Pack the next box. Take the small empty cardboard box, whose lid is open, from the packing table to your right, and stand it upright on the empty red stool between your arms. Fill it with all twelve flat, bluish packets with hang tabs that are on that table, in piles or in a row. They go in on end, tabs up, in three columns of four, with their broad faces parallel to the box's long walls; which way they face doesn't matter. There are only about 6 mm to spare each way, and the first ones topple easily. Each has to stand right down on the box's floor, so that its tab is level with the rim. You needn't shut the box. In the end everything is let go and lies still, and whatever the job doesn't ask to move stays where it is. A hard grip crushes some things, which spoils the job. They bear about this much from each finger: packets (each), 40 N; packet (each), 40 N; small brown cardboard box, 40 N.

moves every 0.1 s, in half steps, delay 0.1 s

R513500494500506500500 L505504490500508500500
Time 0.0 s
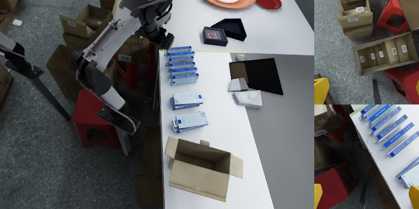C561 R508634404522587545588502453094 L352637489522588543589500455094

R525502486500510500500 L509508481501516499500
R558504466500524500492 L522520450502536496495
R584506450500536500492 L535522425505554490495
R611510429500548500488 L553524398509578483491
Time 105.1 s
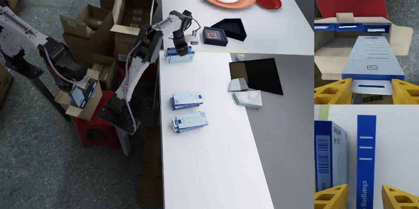C561 R551697451533594507522499402035 L408699382496600502475501403040

R506530503503500503495 L497506500
R503528503501500504494
R503520503501500504500
R503516503
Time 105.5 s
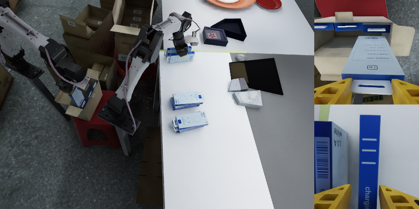C561 R552699452533594508522500402028 L407701382495600503475501403040

R503516503
R501518501
R501516501
R501516501
R503516500
R503516500
R503516500
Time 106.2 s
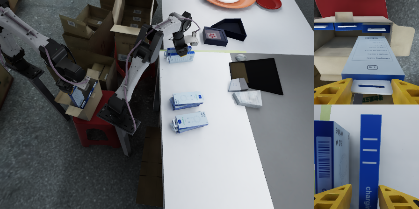C561 R551699452533594509522501403028 L407701382495600503475501403040

R504514499
R506512500
R504502502
R504502499
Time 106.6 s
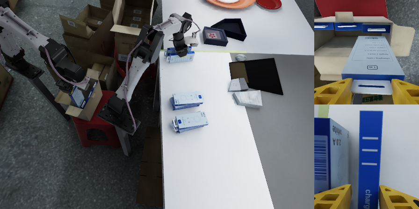C561 R551700452531595509522502403027 L407701382495600503475501403040

R503502497
R503502497
R503502497
R503504497
R501504499
R501502499
hold
R502502496
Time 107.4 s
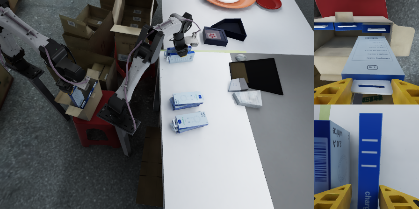C561 R552700452531595509522502403027 L407701382495600503475501403040

R500502497
R500502497499500499495 L500506500
R500502497499500499495 L499514501
R500502497499500499490 L496532501
R499500499500500500490 L494546503
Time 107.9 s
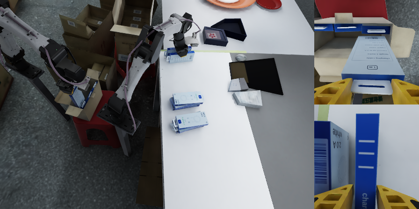C561 R552701452532594509522502402021 L408702382496600502475501403040

R497500500500500500493 L491560502
R497500500500500500494 L489566502
R496486498500500500495 L489570499
R496472498500500500505 L490570498
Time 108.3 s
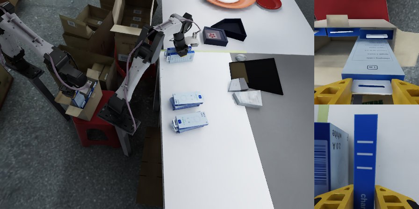C561 R552701452532594509522502402018 L407712382497600502475501403040

R476436495499500501500 L490570498499500501500
R459400494 L492568500
R421380491507504505500 L497560500496500498500
R386364488514508506500 L503554497492500497500
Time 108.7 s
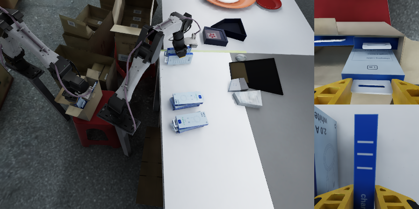C561 R548699447527596501522495403018 L407724381499600501475501403040

R351362473516514515500 L506546497487500495500
R336382460519520526500 L510542499487500495500
R334424440515526540500 L506534500490500498500
R335454429512532552500 L501526501493500501500
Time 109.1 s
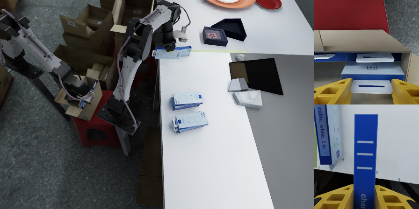C561 R527683441519598501518497402018 L408732380504600497475498403040

R331468421510534559500 L500514503494500503500
R327470423513534561500 L500508503
R324468423513534564500 L501504501
R322466424513536564500 L500504503
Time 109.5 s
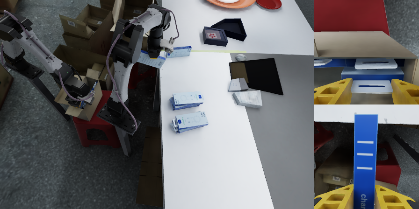C561 R507683427495600498505498400018 L408734380504600496475497403040

R335468432511534563500 L500504503
R348470441510530559500 L500504503
R384470462512524546500 L500502500497502503514
R410470479511518536500 L499502499497502503506
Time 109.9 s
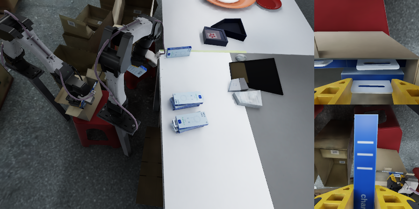C561 R481682412465594502489497401018 L408734380503600495475495403042

R442472496510512523500 L501486499
R462474502509508516500 L504470502
R473476506509506510500 L509428510497488494500
R477478505508504509500 L519386515491478487500
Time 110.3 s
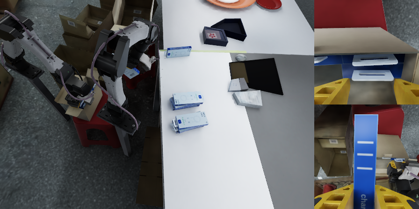C561 R475682409457590504484497401018 L406734380499600494475494404047

R479478503508504506500 L531336528478452476508
R479478503508502506500 L528316542469430472508
R483480502507502505500 L516316556464416476510
R490488501504502504500 L509322557461412478506
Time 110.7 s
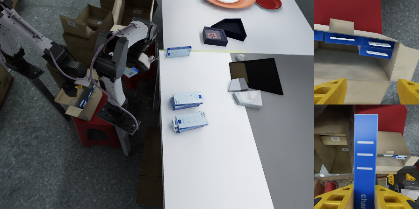C561 R474680410456589507483499402018 L409715385509599486491486401054

R496496501 L512328557460408480509
L520330558457406480507
L557344562456400478510
L598348563453396472507
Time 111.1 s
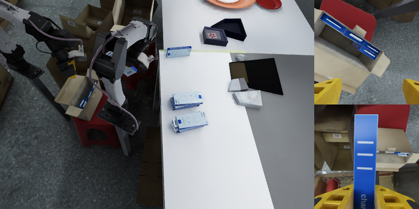C561 R472679410454588509482501402018 L411686397531592475538464415067

L632372564453398472510
L647392563453402475507
L642420557457412482508
L626440553461420487505
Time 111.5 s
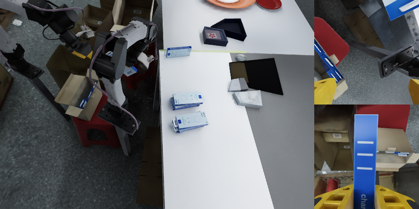C561 R472679410454588509482501402018 L433668407557579478564440452079

L593448542471436489500
L569450537481450488500
L538458527489466491500
L525464521496478493500
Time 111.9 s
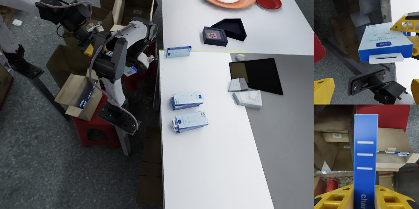C561 R472679410454588509482501402018 L446665411564575482572434479082

L516468518499484493500
L515470516502488493500
L512470516503490492500
L512470516505490493500
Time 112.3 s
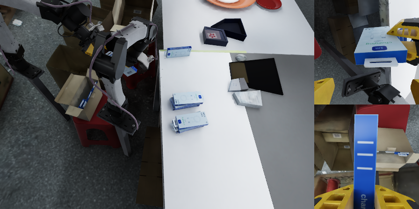C561 R472679410454588509482501402018 L448664412565574484573433486082

L509476513503492494500
L505482509502494496500
L500494506
hold
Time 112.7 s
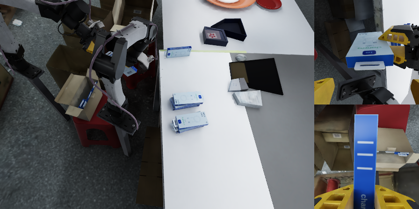C561 R472679410454588509482501402018 L449661414568572487571431487082

hold
L497498497
L497498497
L499498499
L499498499
L497498497
L497498497
L499498499
hold
L506518497497500503500
L513540496494500508500
L523546493490498507500
L533552489487498504500
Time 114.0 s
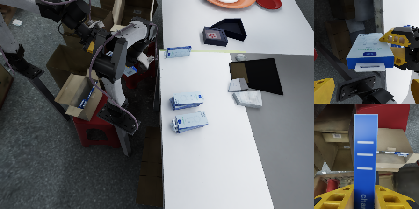C561 R472679410454588509482500402018 L450662414567573488572431489082

L529538490489498502500
L520530490491500502500
L513524491494500503500
L510520493
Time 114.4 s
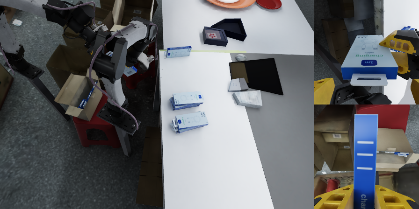C561 R472679410454588509482500402018 L454665414568572487572431493082

L507518493
L507518493
L507520493
L507520493
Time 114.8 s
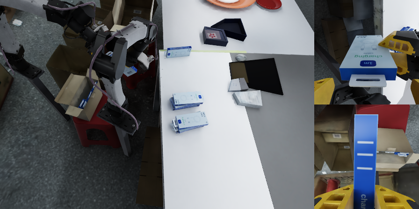C561 R472679410454588509482500402018 L454665414568572487572430493082

L505516493497502503495
L503510494499502501495
L502504496500502500490
L500502497500502500490
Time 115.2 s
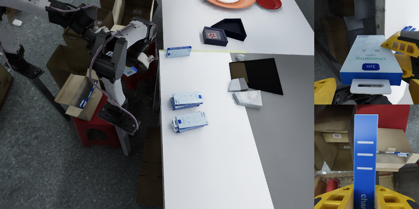C561 R472679410454588509482500402018 L455668413568572486572431494078

L499502499500502500490
L499502499500500500490
L500502500501500501490
L499504501501500501490
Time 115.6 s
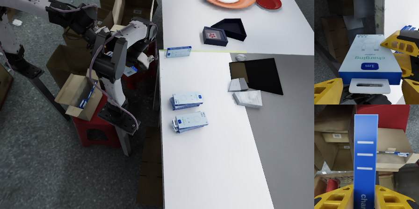C561 R472679410454588509482500402018 L455667413568572485572431494063

L499502501501500501490
L499500501501500501490
L499500501500500500490
L499500501500500500490
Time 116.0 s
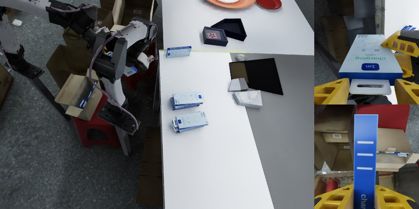C561 R472679410454588509482500402018 L455668413568572485572431494046

L499500501500500500490
L500500500500500500493
L499500501500500500495
L500500500500500500495
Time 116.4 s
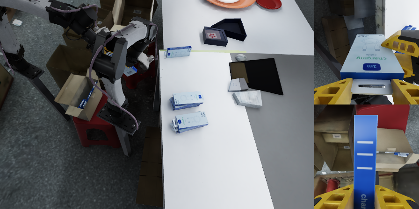C561 R472679410454589509482500402018 L455668413568572485572431494040

L499500499500500500505
hold
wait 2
R499500501500500500540
R499500501500500500540
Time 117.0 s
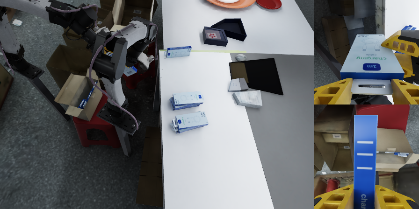C561 R472679410454589509482500402027 L455668413568572485572431494040

R499500499500500500522
hold
hold
hold
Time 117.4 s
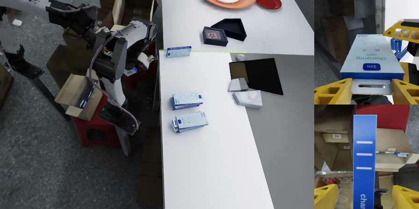C561 R472679410454589509482500402058 L455668413567572485572431493040

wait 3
R506488500 L493502498504508502500
R511476498 L485504495507514505500
R539460513503496492500 L468508486517536509500
R566448534509492483500 L454506479523556514500
R606472571513484467500 L443500470532578514500
R625508589511476455500 L443486468538594509500
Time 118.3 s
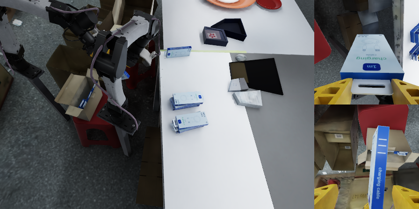C561 R477673412457590510483503402058 L446673411554582480578443476040

R637528597507472445495 L446484465541606506500
R644532599506472441495 L444492462542612508500
R651528598503474438490 L444502462542616510500
R653528596502476436490 L442508458542618513500
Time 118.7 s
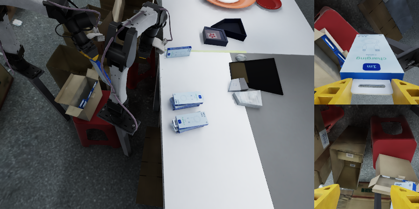C561 R495676429478597512496511401052 L433674407529592475563462432040

R657530592499478433490 L442510463543616512500
R659530591496480433490 L443510470545616511500
R660530587492482432492 L446522476542608510500
R663530584490484430500 L451532482541602512500
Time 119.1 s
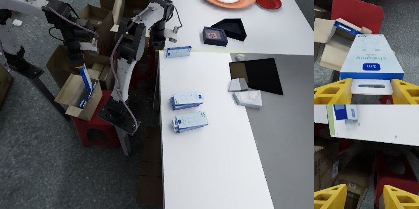C561 R516681447508599515511514402038 L420676399504598483517483403040

R651526571489488434500 L464552493532576509500
R639520557487492439500 L472572502525554510500
R607512535487496450500 L481570512517530506500
R585506520489498461500 L492556510511518503500
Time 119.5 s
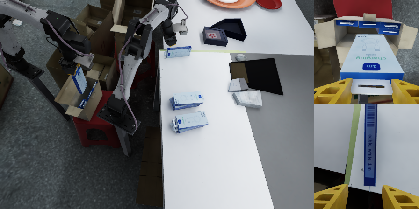C561 R536685460535592515521508402036 L413684396495600497481496402040

R558502507490500474500 L495534507508510503500
R542498502492500483500 L497518503506508503500
R533500500495502488500 L497512500504506502500
R528504498495502491500 L497512500503504503500
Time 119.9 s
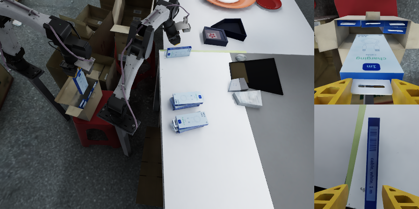C561 R541685462545588513523503403036 L413688397495600500477498403040

R524508497496502493500 L497512500
R523510495495502494500 L497510500
R520510495496502496500 L497510500
R513506499 L497508500
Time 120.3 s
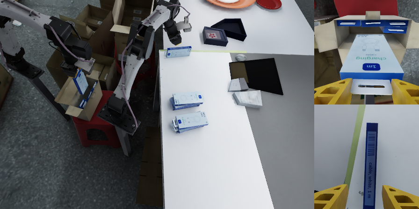C561 R543685462546588512523502403036 L413688397494600500476499403040

R506500500 L500504500
R503494503
R501494504
R500496503
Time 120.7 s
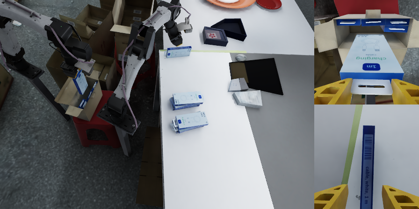C561 R545686462548587510522500402036 L412689397493600501475499403040

hold
hold
hold
hold
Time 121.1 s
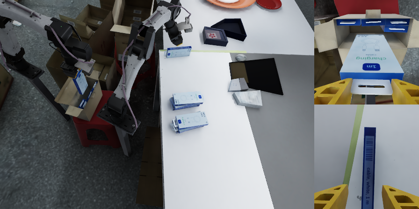C561 R545686462548587511522500402036 L412689397493600501475499403040

R504508499499500501514 L503508500
R510518496499502501514 L503518500
R523536495497502503507 L501526501
R533554492494504503500 L494532503
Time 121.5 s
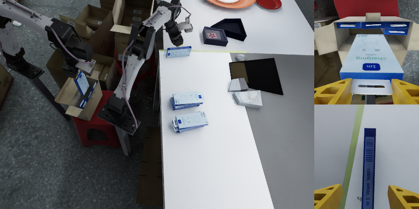C561 R546686462548587511522501402049 L413691397495600501475499403040

R527566489491502505500 L494532503
R516562491493500504500 L494530503
R503550494496498504500 L494530503
R493550493494498505500 L494530503
